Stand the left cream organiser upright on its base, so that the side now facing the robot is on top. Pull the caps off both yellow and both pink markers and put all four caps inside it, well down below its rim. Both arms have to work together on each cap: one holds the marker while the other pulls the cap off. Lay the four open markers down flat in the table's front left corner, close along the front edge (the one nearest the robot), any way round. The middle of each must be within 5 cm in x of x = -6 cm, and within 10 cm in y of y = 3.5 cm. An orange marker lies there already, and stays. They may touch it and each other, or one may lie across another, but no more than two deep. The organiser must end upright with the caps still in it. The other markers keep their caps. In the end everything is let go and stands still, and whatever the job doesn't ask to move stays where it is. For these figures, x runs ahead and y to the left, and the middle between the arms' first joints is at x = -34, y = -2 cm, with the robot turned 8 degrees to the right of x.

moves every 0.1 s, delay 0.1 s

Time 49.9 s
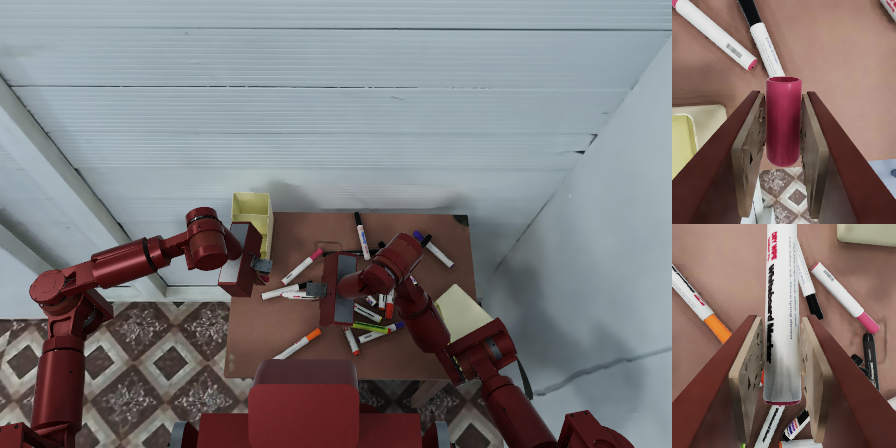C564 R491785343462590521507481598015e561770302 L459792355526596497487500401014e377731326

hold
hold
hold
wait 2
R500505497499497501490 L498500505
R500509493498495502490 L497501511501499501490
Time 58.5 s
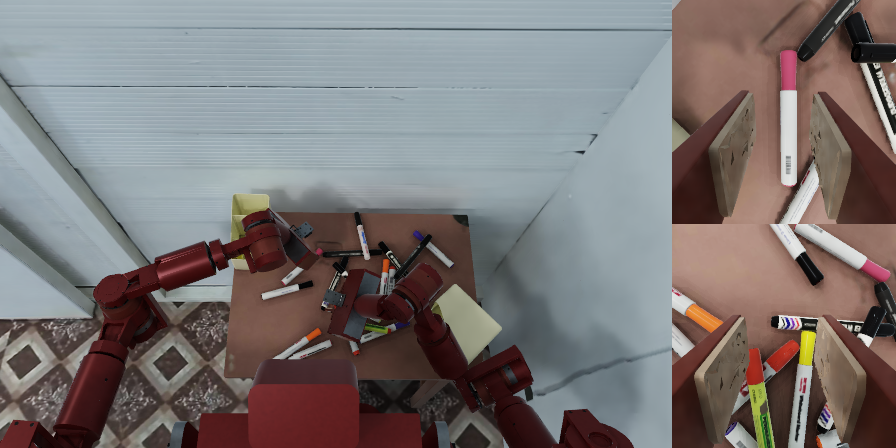C564 R499794342461586532535482592029e571780291 L483798377525594523567500426024e402737326

L502505501500499499500
L502504501
L501504501
L501503501
L501503501
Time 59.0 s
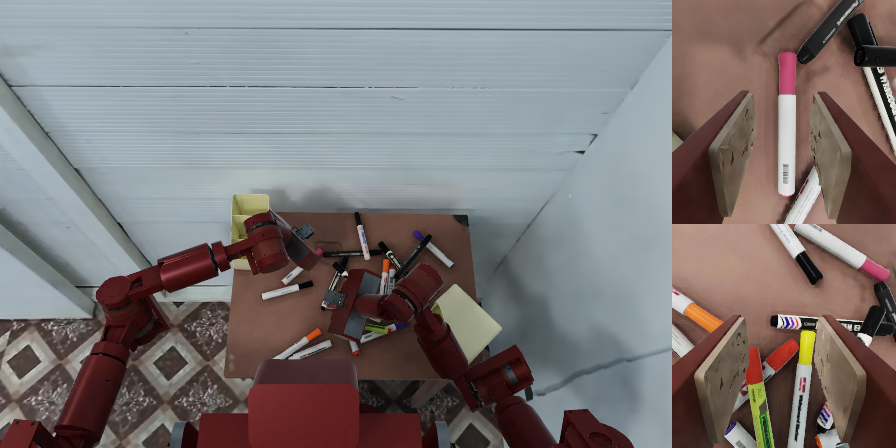C564 R500794342461586532535482592029e571780291 L484800377525594523568499427024e403738326

L501503501
Re505499504 L501503500
Re505499504 L500502501
L500502501
L501502501
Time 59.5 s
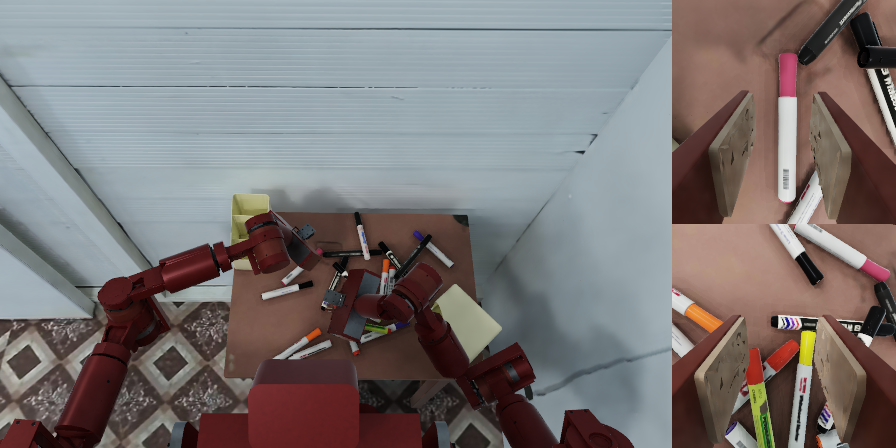C564 R500794342461586532535482592029e572780292 L484801378525594523568499427024e404738326

L501502500
L501502500
L501502501
L500502501
L501502500e499496502
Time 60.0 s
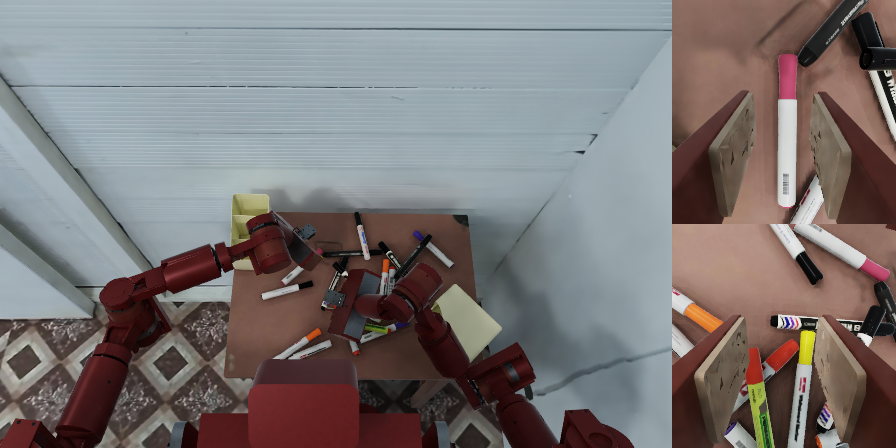C564 R500794342461586532535482592029e572780292 L484802378525594523568499427024e404738326

L501503500e500495502
L500503501
hold
hold
Re504499503
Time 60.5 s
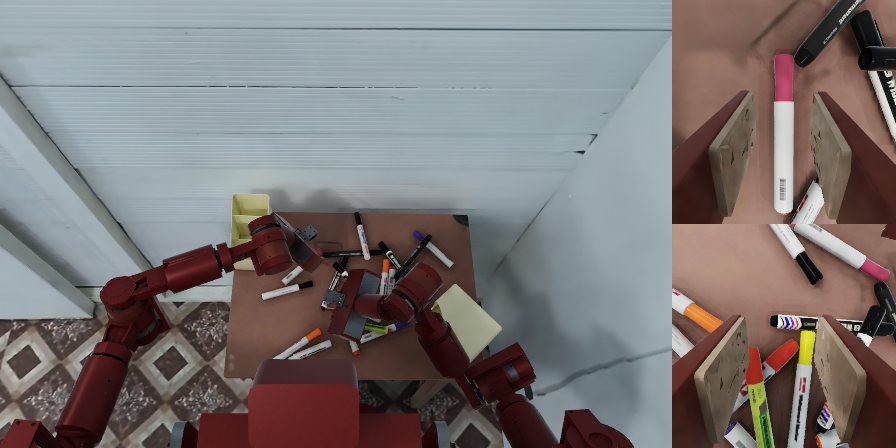C564 R500794342461586532535482592029e572780292 L485803378526594523568499427024e404737326

Re504499503
hold
hold
hold
L501505501
L502511501
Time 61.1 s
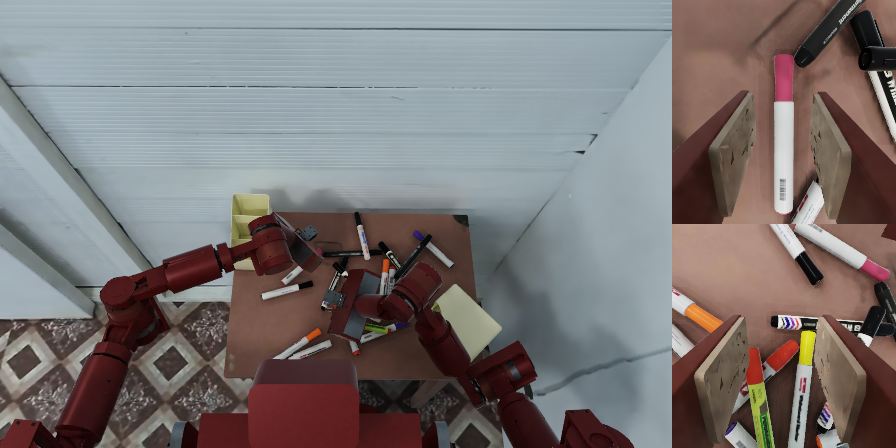C564 R500794342461586532535482592029e573780293 L485804379526594523568499427024e405738326

L503513501501500501500
L503513501
L503512501
L502512502
L503512502
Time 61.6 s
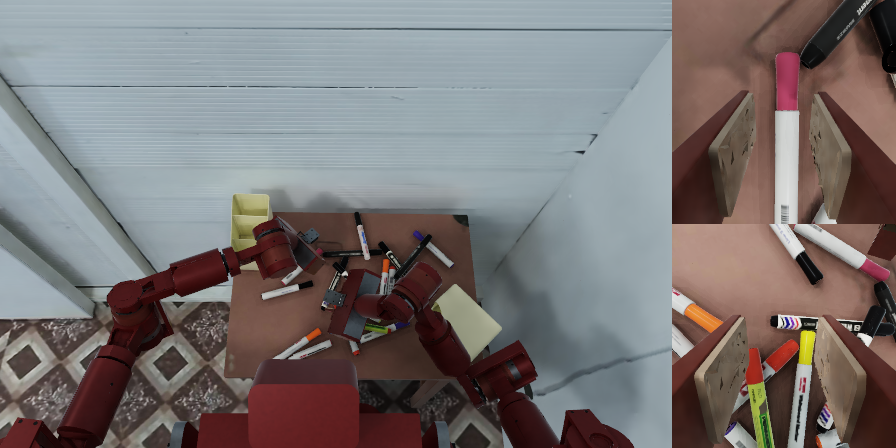C564 R500794342461586532535482592029e573780293 L486811379525594524568501427024e407740324

L503512502
L503512502
L503512502
L503510502
L503508501
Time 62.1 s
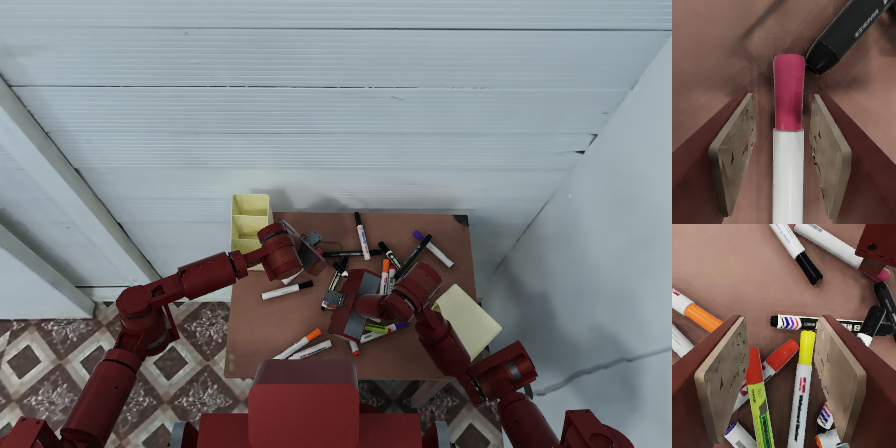C564 R500794342461586532535482592029e573780293 L487817381525594524568501427024e411742323

L503506501
L503506502
L503504502e505495501
L503502502e504493502
L501499502500500500476
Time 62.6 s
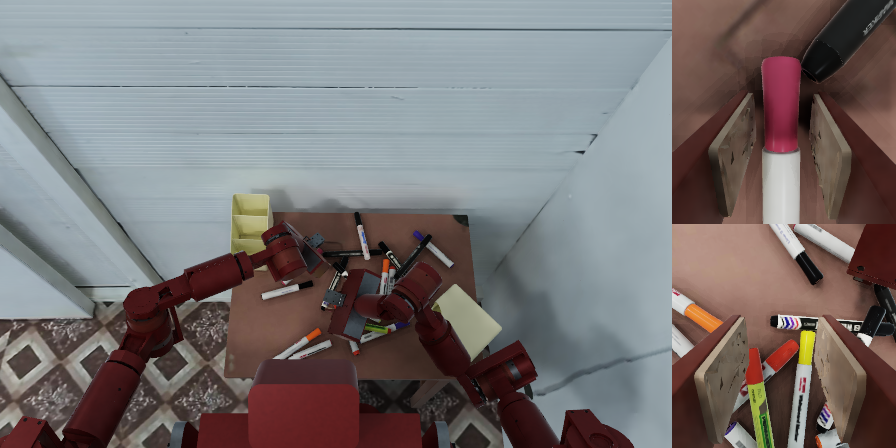C564 R500794342461586532535482592029e573780293 L489820382525594523568500427024e413742322

L500500500500500500476
L500500500500500500487
L500500500500500500487
L500500500500500500487
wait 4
L499496499
L498493498
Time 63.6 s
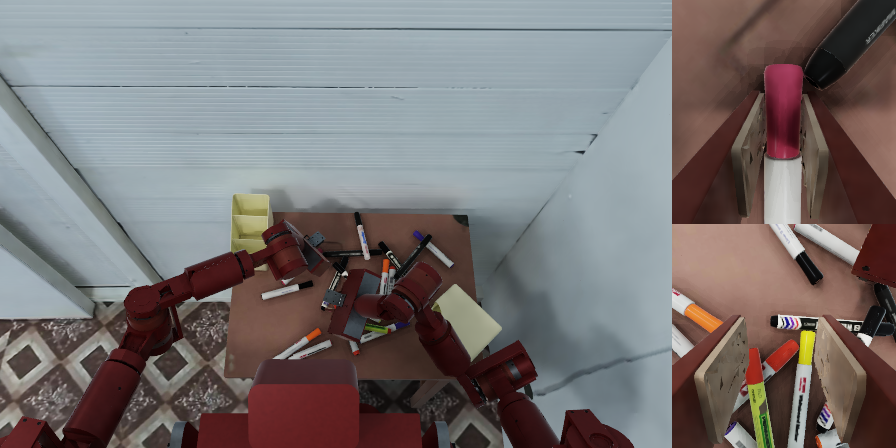C564 R500794342461586532535482592029e573780293 L490819381525594523568500427014e412740323

L495480496
L491468493
L492472495
L494482497
L497492499
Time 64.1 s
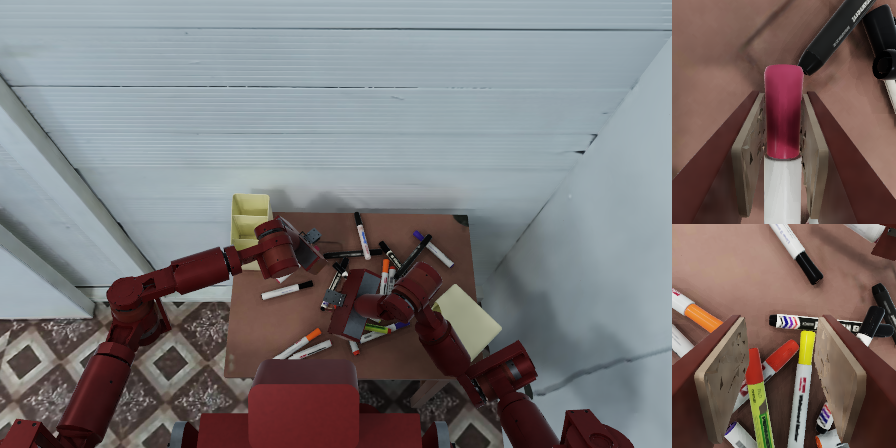C564 R500794342461586532535482592029e573780293 L486807378525594523568500427014e407737326

L499498501
hold
hold
L498500497499492501490
L496500494499484502490
L495500493499482502490
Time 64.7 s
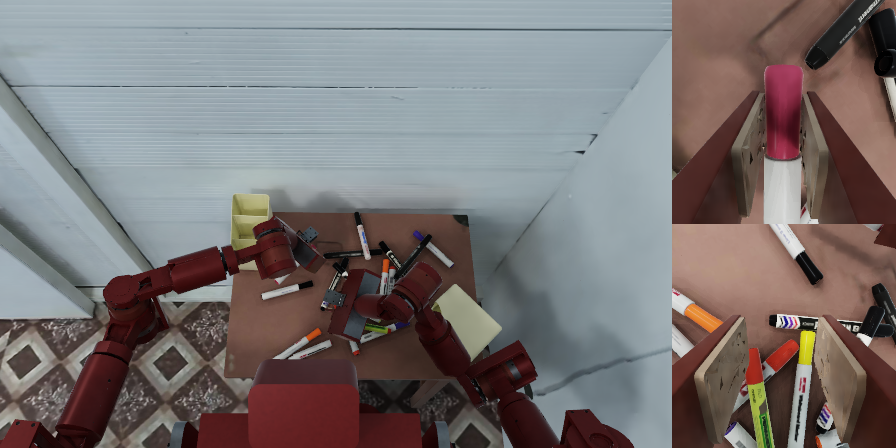C564 R500794342461586532535482592029e573780293 L485807378520595525577500436014e407737326

L496500493498482501490
L496500493498483501490
L495500493498483501490
L496500493498482501490
L496500493498482501490
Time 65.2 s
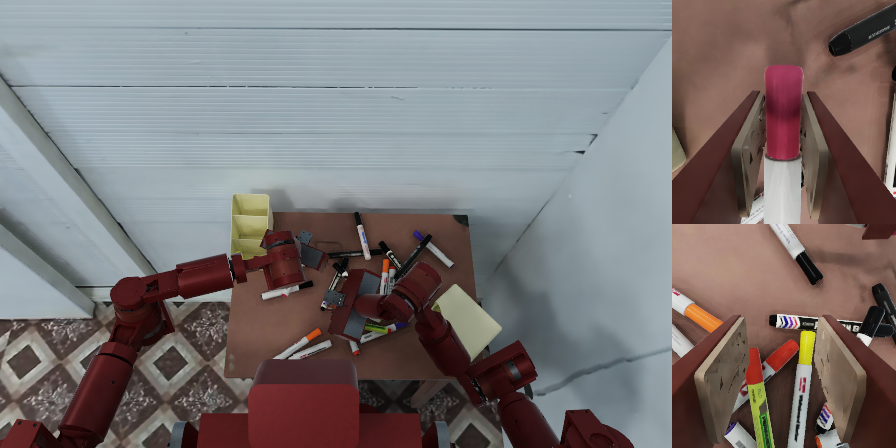C564 R500794342461586532535482592029e573780293 L482807374509596527594500467014e410737325

L496500492497482501490
L496499492497482501490
L496499493498482500490
L496500493498482500490
L496500492497482500490
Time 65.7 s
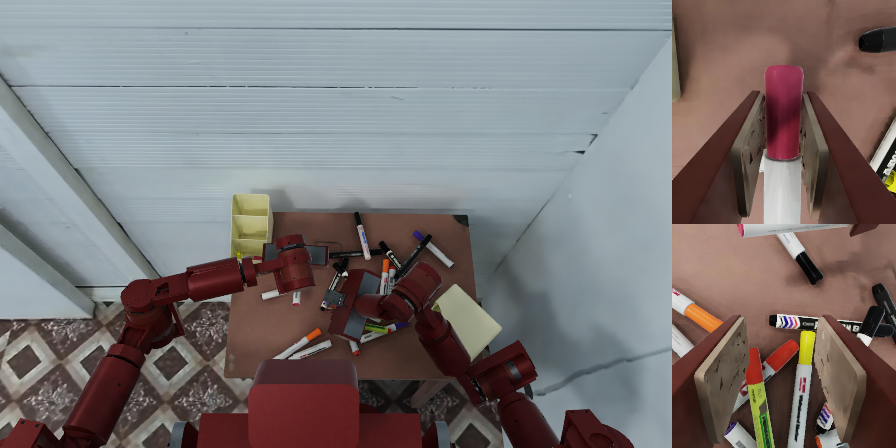C564 R500794342461586532535482592029e573780293 L480806370499597524600500502014e414737324

L496500492497482500490
L495500493498482500490
L496500493498482499490e503495501
L496500492498482499490e502495502
L496499493498482499490
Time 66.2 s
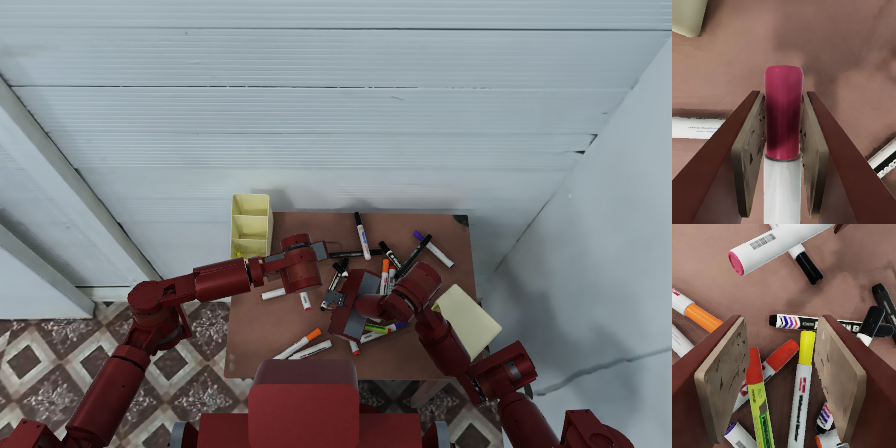C564 R500794342461586532535482592029e573780293 L477807366493598518593500537014e417737324

L495500493497482499490
L496500493497482499490
L496500492498482499490
L496499492498482499490
L496500493498482498490
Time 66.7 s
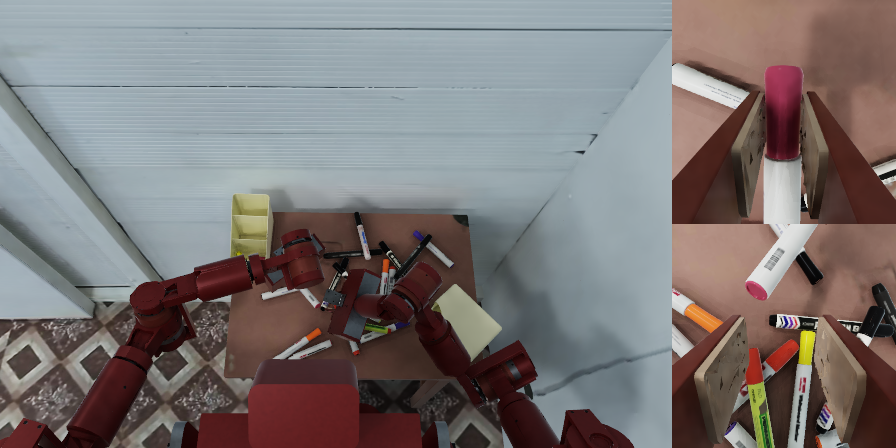C564 R500794342461586532535482592029e573779294 L475806362490599511575500567014e418737323

L496500492498482498490
R496498501500500498500 L496500492499483498490e494498503
R493497500499500496500 L496500494499484498490e493497503
R493497500499499496500 L496500497499489499490
R494497500500499496500 L498500496499491499490
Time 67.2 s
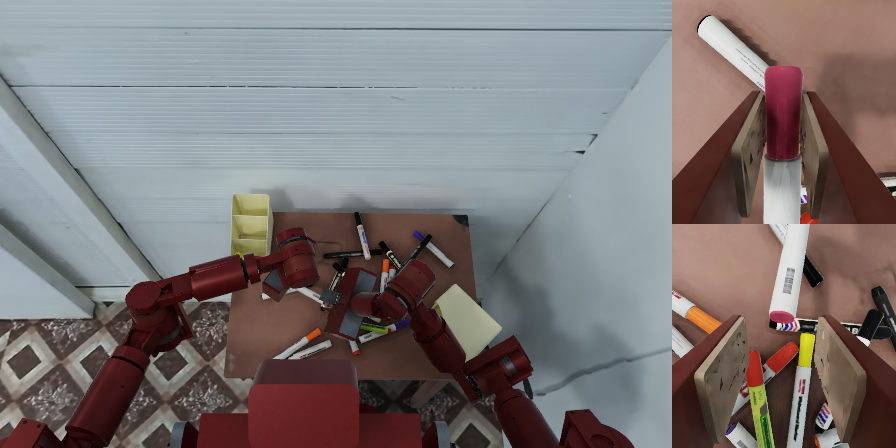C564 R498793343464588531534481592029e570777296 L473806359491599506552500585014e416738324

R493496500500500496500 L498499496499489499490
R493496500499500497500 L497500496499490499490
R495498501499500498500 L498500497500493499490
R493496501 L497497494500497500490
R489493500 L495494491e489495505
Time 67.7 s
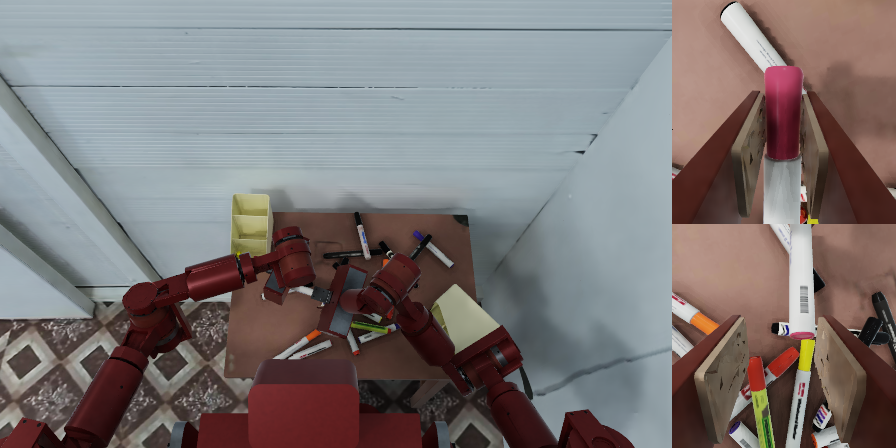C564 R494791343469590530532481593029e565774299 L472805356492600503539500592014e413739324

R488491500 L493492490e486494505
R488491500 L492491491
R493495500 L496496495
R498499500
hold
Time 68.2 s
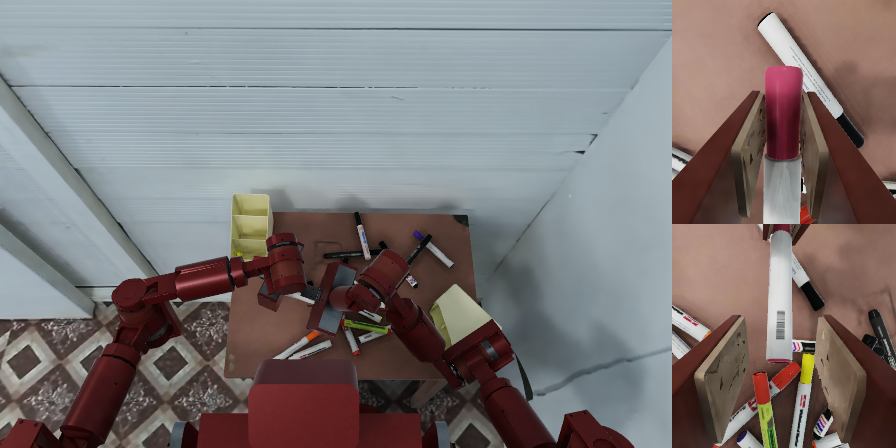C564 R490788343469590530532481593029e561771300 L470803352492600503539500592014e410737325

hold
L502494499
L505489498
L505487497
L505487496
L505487496
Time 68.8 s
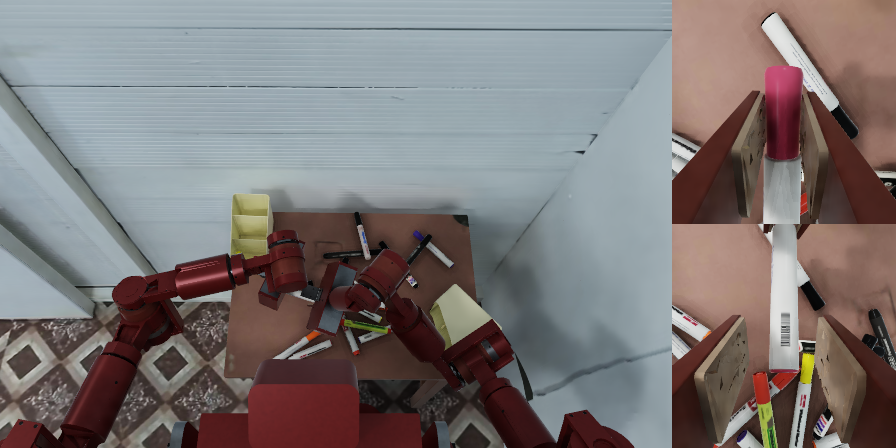C564 R490788343469590530532481593029e561771300 L471798352491600503538501592014e411736326

L505488496
L503493498
L501497499
R500500500500500500471
R500500500500500500471
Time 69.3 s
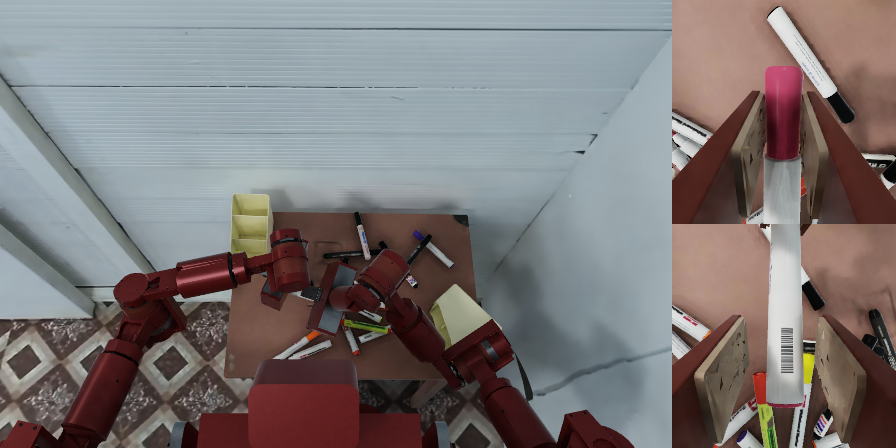C564 R490788343469590530532481593015e561771300 L472795350491600503539501592014e412734326

R500500500500500500485
R500500500500500500485
R500500500500500500485
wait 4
L495502502
L490503504
L488503505
L489503505
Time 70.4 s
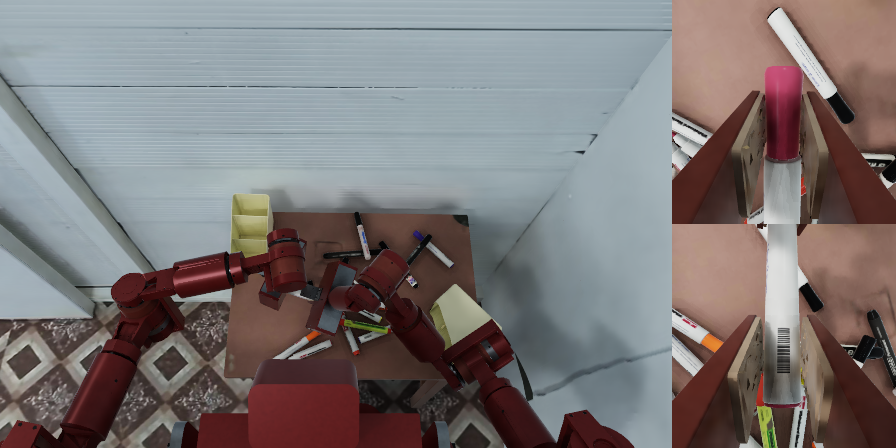C564 R490788343468590530533481592015e561771300 L470795351492600503539500592014e410734326

L489504505
L490503504
L492502503
L493502503
L493502503
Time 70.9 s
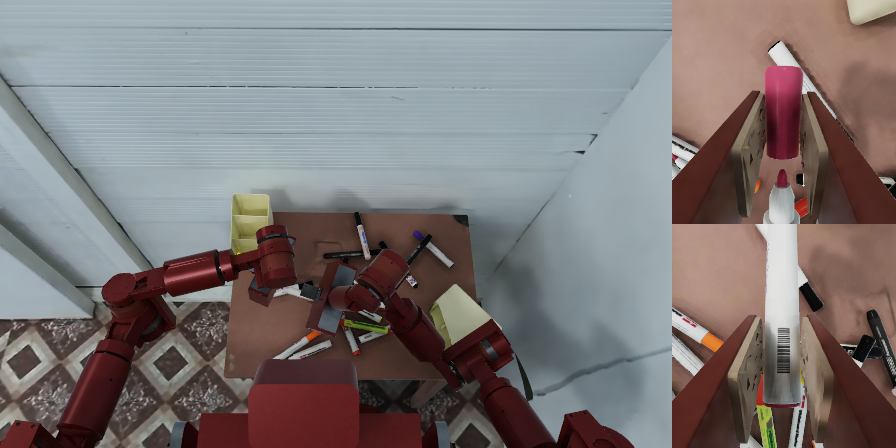C564 R490788343469590530533480592015e561771300 L465796353491600503539500592014e406735327

L493502503
L496502502
R501492492 L493491507
R501485483 L488480514
R500490489 L493487510
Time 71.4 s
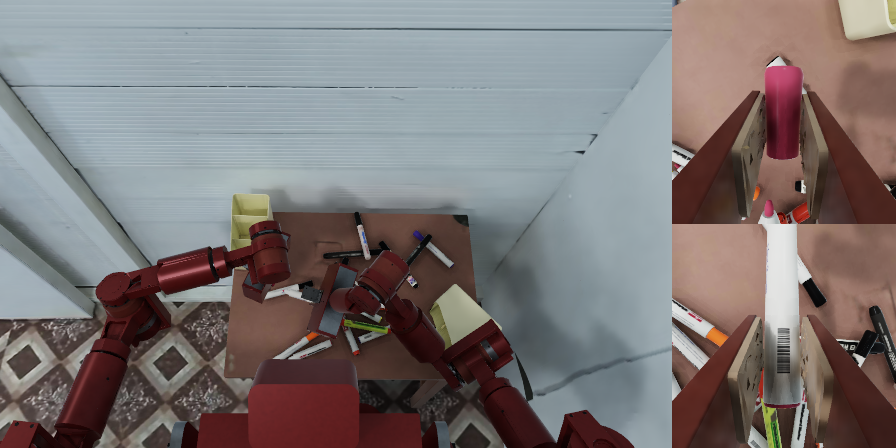C564 R490786339469591530532481593015e560771300 L461793357492600503539500592014e403734327

R500497497 L498496503
hold
hold
R496502498 L499501502500508500490
R493505496499499501490 L498501504500516500490
R491505494499498502490 L497500505500518501490
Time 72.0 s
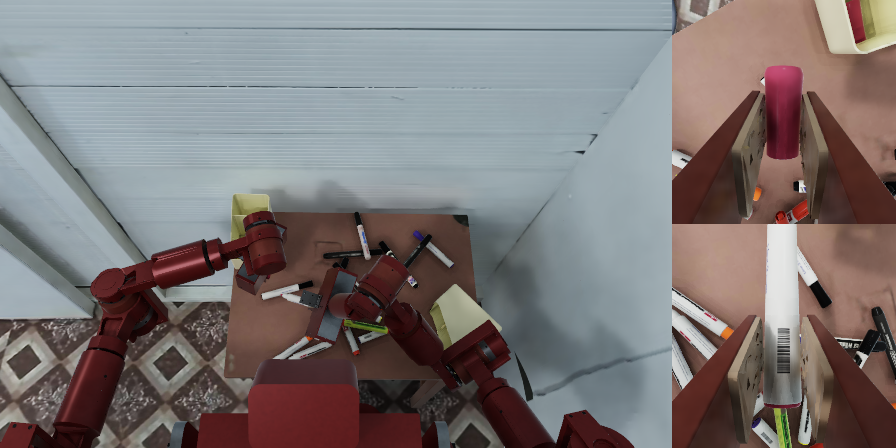C564 R489785338468590530532481593015e559771299 L460792358492600504550501587014e402732328

R492505494499498502490 L497500505500518501490
R492505494499498502490 L497501505500518501490
R491506494499498502490 L497501505500519501490
R491506494499498502490 L498500505500519501490
R492505494499498502490 L497500505500518501490
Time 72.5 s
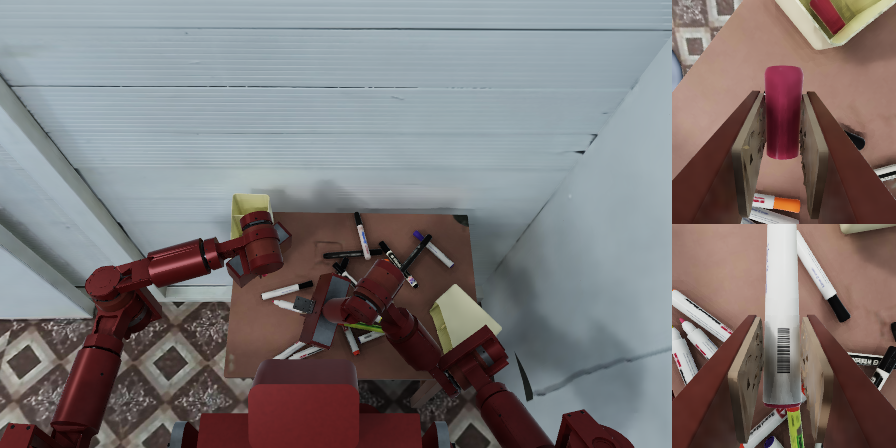C564 R484788335464589527530484594015e558773296 L459793361492599507578502563014e400731329

R492505494499498502490 L497501505501518501490
R491506494499499502490 L497501505501518501490
R491506494499499502490 L497500505500518501490
R491505493499498503490e505502501 L497500505500519501490
R492505494499498503490e506501502 L498500505501519501490
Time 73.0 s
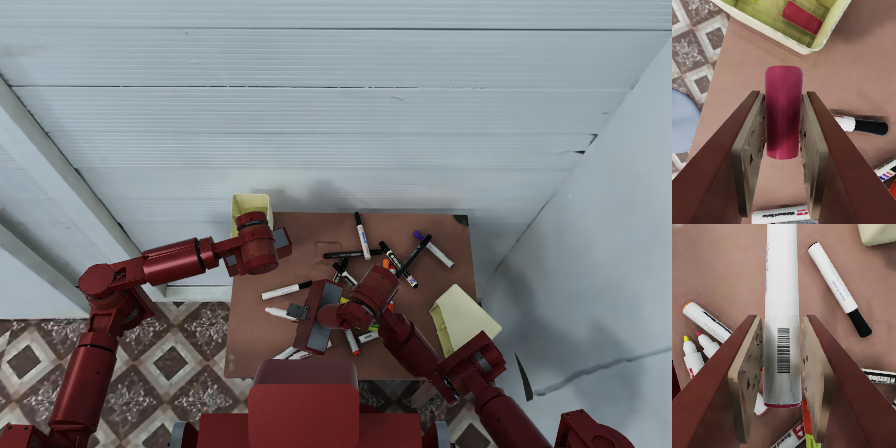C564 R479791331459588523527487595015e558775294 L458793364493599510595503532014e397729329

R493506495499498502490 L498501505501518501490
R492506494 L497501505501518501490e494504499
R492505494499498501490 L497500505501518501490e493504499
R491505494499498502490 L497501505501518500490
R492505494499498502490 L497501505501518500490
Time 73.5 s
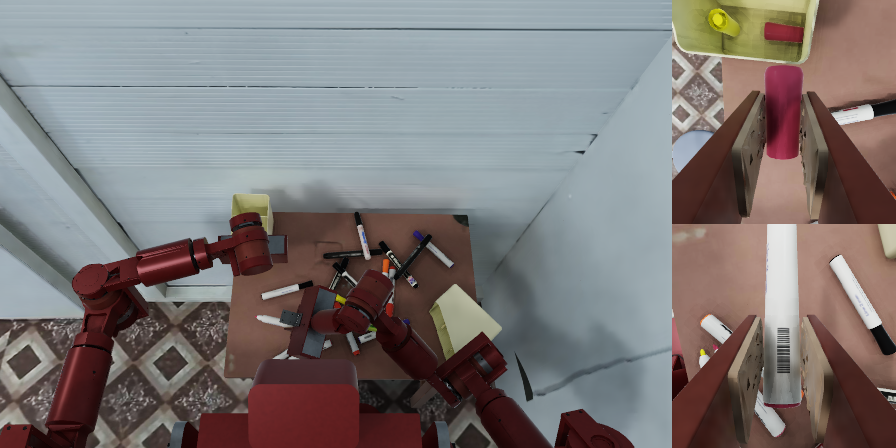C564 R475794329455587521525489596015e559776293 L456793366496599514600504497014e394729329

R492506494499498502490e505501502 L497500505501519501490
R492505494499498502490e506501503 L497500505501518501490
R492505495500498502490 L497501505501518500490
R492505494499498502490 L498501505501518500490
R492506494499498502490 L498500505501518500490
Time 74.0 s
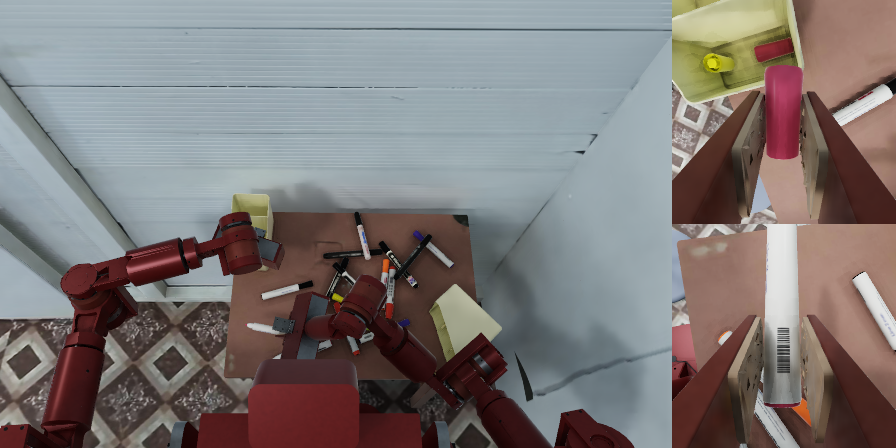C564 R471796326451585518522492597015e560777292 L455794369501599516592505462014e389729329

R491506494499499502490 L497500505501519500490
R492505494499499502490e504500503 L497501505501518500490
R492505494499498502490e505500504 L497501505501518500490
R492506494499498502490 L497500505501518500490
R491506494499498502490 L497500505501518500490e494504498
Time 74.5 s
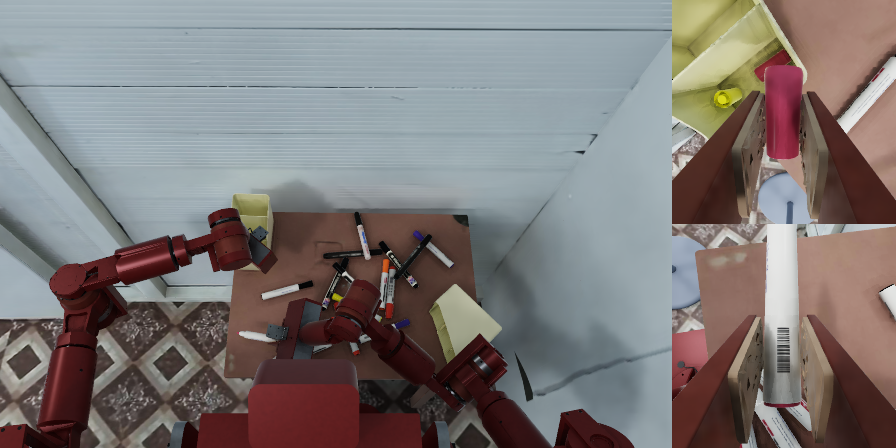C564 R466799323447584515519494598015e561778291 L454794371507598517572507431014e385729328

R492505494499498502490 L498501505501518500490e495505498
R492505494499498502490 L498501504500518500490
R491505494499498502490e503499503 L497500504500518499490
R492505494499498502490e504499505 L497501505501518499490
R492505495499498502490 L497501505501518500490
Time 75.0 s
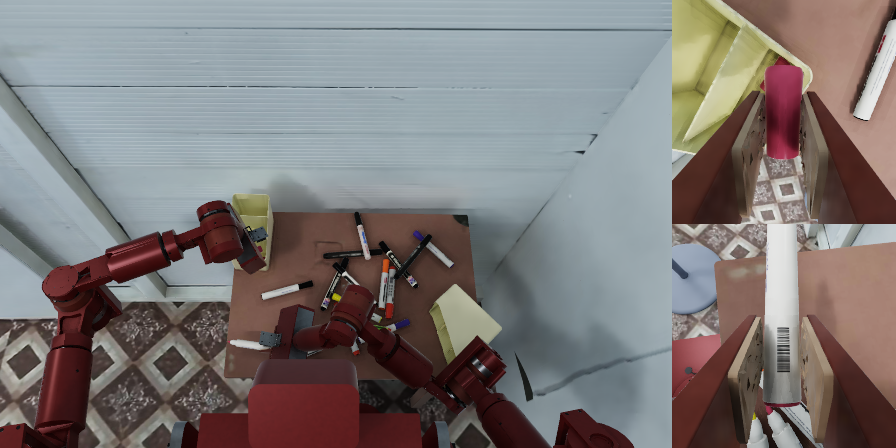C564 R461802319444582511515497599015e561778290 L453794374513598514543507410014e382729328

R492506494499498502490 L498501504501518500490
R492505494499498502490 L498501505501518499490
R492505494499498502490 L497502505501518499490
R492506494 L497504504501518499490
R492507494499498501490e502499504 L498506505500518499490
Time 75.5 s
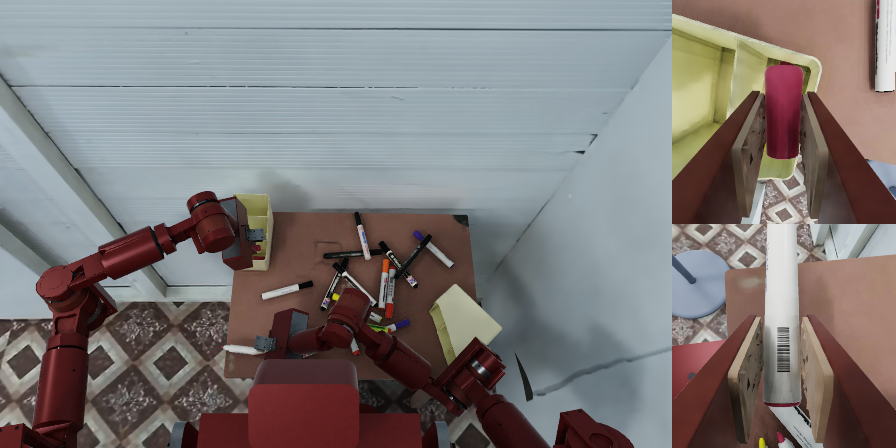C564 R458805317441580508513499599015e561779289 L452795376519598511509509401014e380729327

R493507495499498502490e504499505 L498509503500513500490
R494508496 L499511501500507500490
R496510497500499501490 L500513500500503499490
R497510497 L501513500
R498511498 L501513500
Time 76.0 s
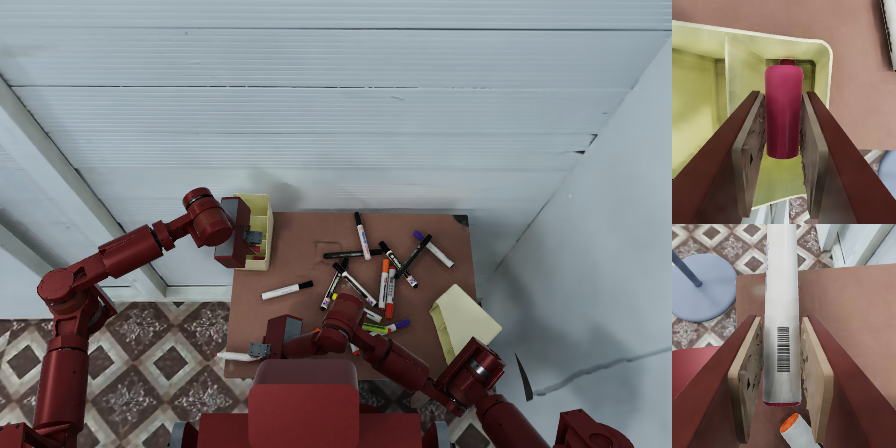C564 R454809314439579506510500599015e562780289 L451801377521597508496509401014e380731327

R499512499e505501502 L501512500
R500511500e505501502 L502512500
R501511501 L503513501e507511498
R500511500 L503513501e508511498
R500509499 L504513500
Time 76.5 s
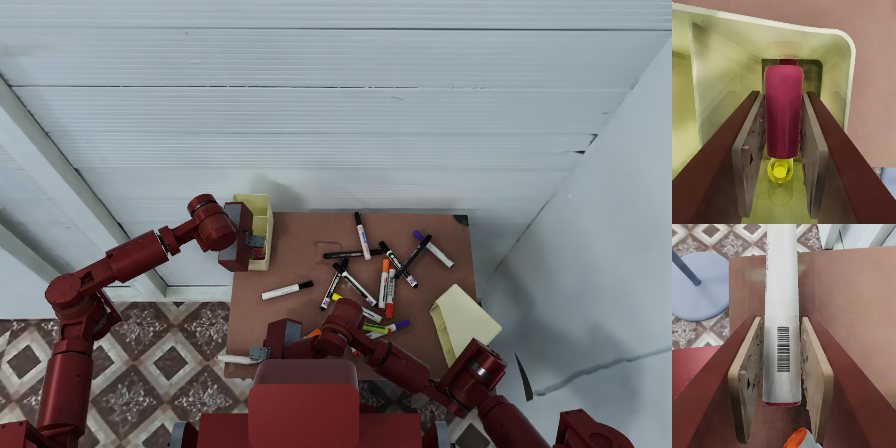C564 R454815314439579506510500600015e563781288 L452808378521597508496509400014e382735326

R500507500 L504512501
R500507500 L504512501
R500504500499500500514 L502507500500500501514
R500501500499500500505 L500502499500500500506
hold
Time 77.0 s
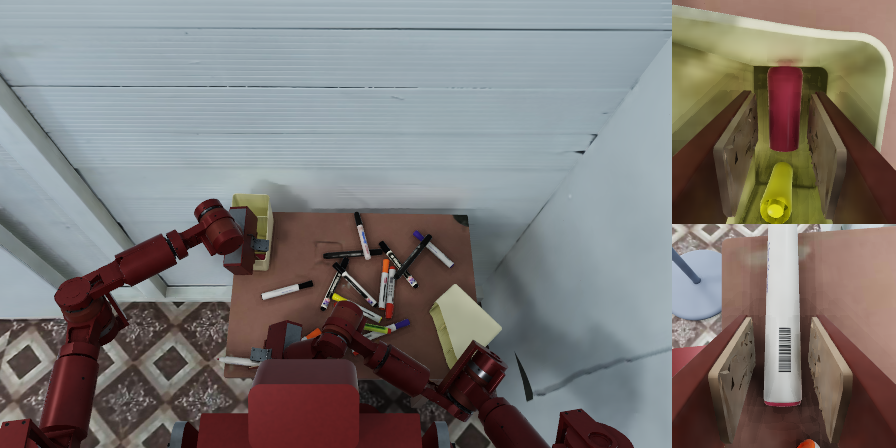C564 R454818314439579506510501599023e564781287 L454812378521597508496509401023e384737325

hold
hold
hold
hold
hold
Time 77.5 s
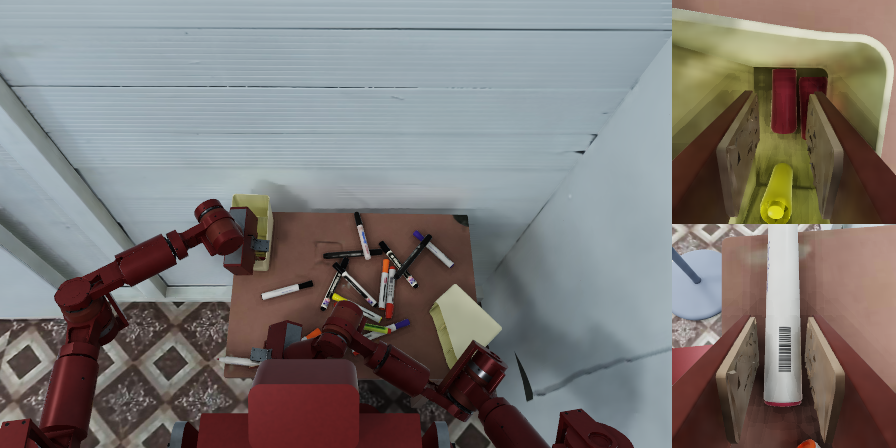C564 R454818314439579506510501600020e563781288 L454812378521597508496509401020e384737326

hold
R500487499 L497484499
R500473500 L494469498
R500469501 L492464498
R500469500 L491463498
R500479500 L494474499
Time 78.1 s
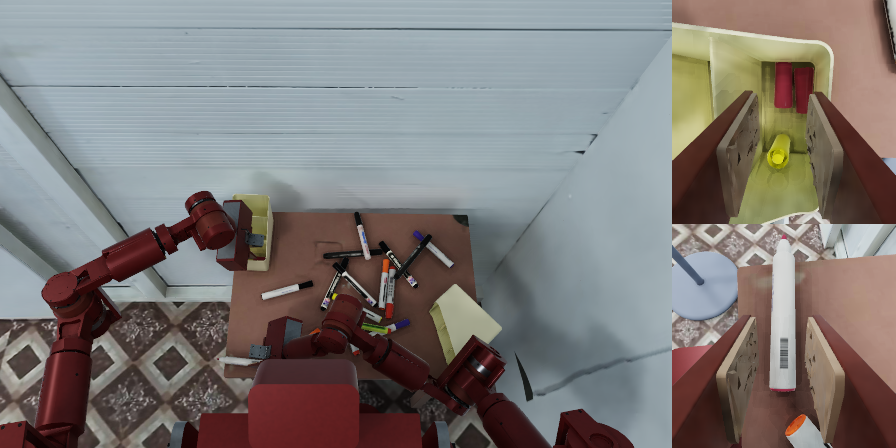C564 R455807314439579505510501599020e562779290 L451798377521597508496509401020e380732326

R500486500 L497483499
R500494500 L498493500
R499498500 L499498500
hold
hold
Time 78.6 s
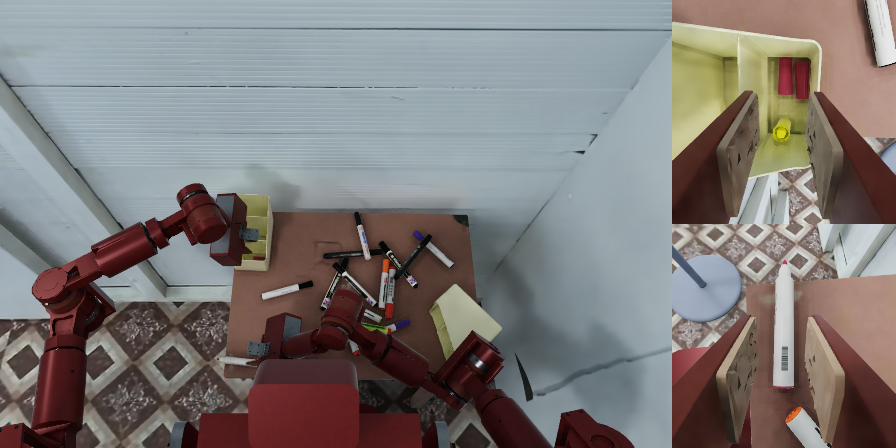C564 R454804314439579505510501600020e561777292 L450794377521597508496509401020e378730327

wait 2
R505500503 L501499499500501499500
R510500505500501499500 L502498497499501497500
R512500506500502498500 L503498496499501496500
R512500506500502498500 L503499496499501496500
R511500506500502498500 L502499496499500496500
R512500506500502498500 L502498496499500496500
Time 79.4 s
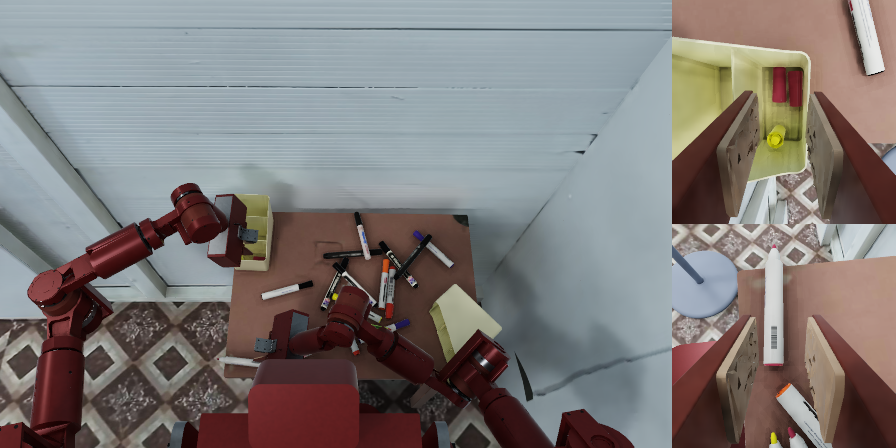C564 R460803316441581506512501599020e564778293 L451793375528596506495508400020e376731326

R512500506500502499500 L502498496499501496500
R511501506500502499500 L503498496500501496500
R511501505500502498500 L503498496500501497500
R512500506500502498500 L502498496499501497500
R512500506500502499500 L503498496499501496500
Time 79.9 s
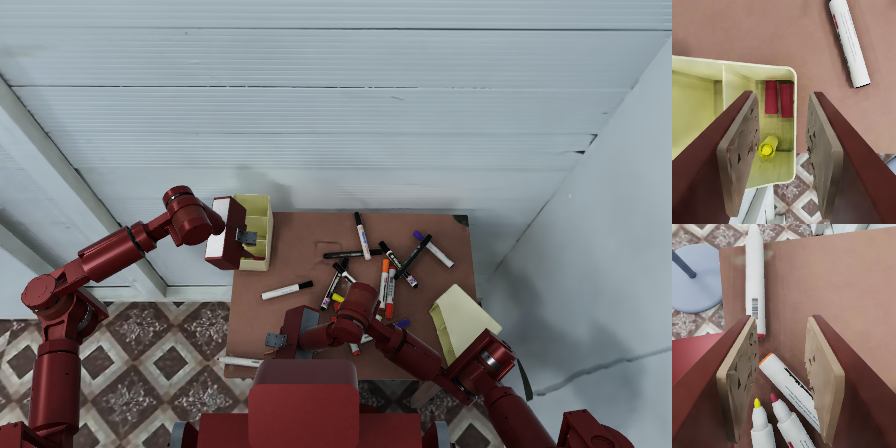C564 R466804319444582509516501599020e567778295 L452792373534594505494507400020e373732325

R512500506499503499500 L503498496499501496500
R511500506499502498500 L502498496499501496500
R511500506500502498500 L502498496499501496500
R512500506 L502499496499501496500
R512500505500502499500 L503498496500501496500
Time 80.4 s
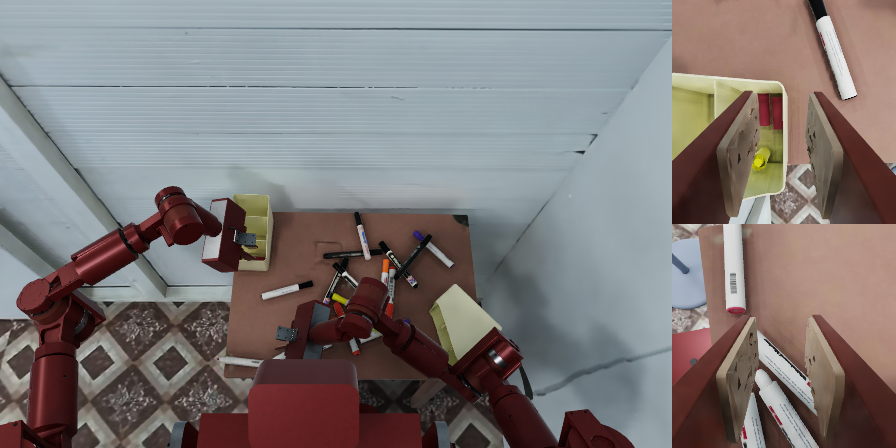C564 R472803322447584510520501598020e570778296 L454791371541591502493506400020e370734323

R512500505500502498500 L503498496500500496500
R511500506500502498500 L502498497499500496500
R511500506499502498500e502502497 L502498496499501496500
R512500506499502498500e502503496 L503498496499501496500
R512501505499502499500 L503499496499501496500
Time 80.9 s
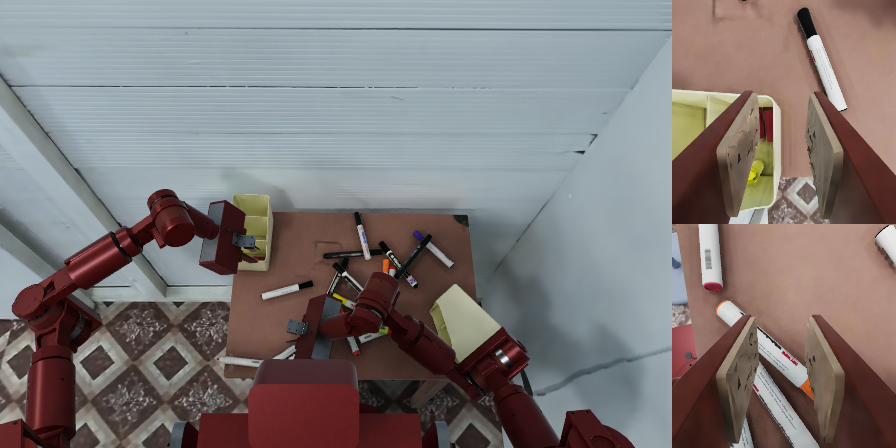C564 R478803325450586512524501597020e572778296 L455789368548588501492505400020e367736321

R511501505500502499500 L502498496499501496500
R512500506500502498500 L502498496499501496504
R512500506500502498500 L503498496499501497500
R512501506500502499500 L503498496499501496500
R511500505499502499500 L502498496499501496500
